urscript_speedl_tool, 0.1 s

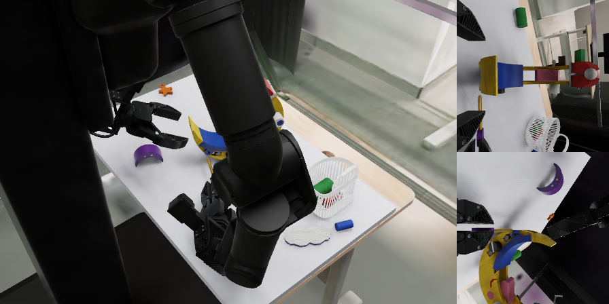R -32 849 804, -8 20 98, 74 -65 19, 11. L -103 787 933, 86 46 21, 24 0 -97, 101. Camera 898, 0 68 73, 100 0 0

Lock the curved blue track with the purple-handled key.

speedl(in_tool([0.000, 0.000, 0.000, 0.00, 0.00, 0.00]), a=5) # right
rq_move(255) # right
speedl(in_tool([-0.011, 0.000, -0.037, 0.00, 0.00, 0.00]), a=5) # left
rq_move(17) # left
